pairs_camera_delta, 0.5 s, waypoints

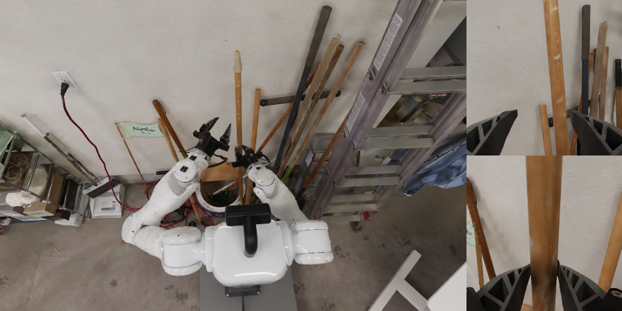R 31 -31 1210, -40 -60 69, 91 -34 23, 26. L -41 -122 993, 49 -76 42, 87 42 -25, 56. Camera 2003, -1 -49 -87

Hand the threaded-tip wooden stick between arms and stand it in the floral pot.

R: position x=-30 y=-68 z=-89 rotation rx=+6.5 ry=-8.0 rz=-9.7 grip=-26 | L: position x=+0 y=+0 z=+0 grip=-1
